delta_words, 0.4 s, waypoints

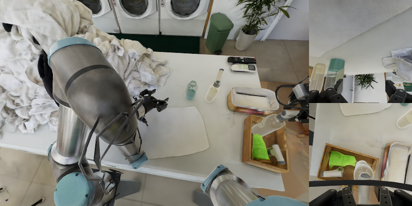R 477 534 228, 0 100 0, 5 0 100, 45. L -10 669 416, 59 45 68, -75 0 66, 84. Camera 767, -6 87 48, 100 7 0

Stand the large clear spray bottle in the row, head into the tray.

R up 2 open 1 L right 0 tipaway 0 open 1
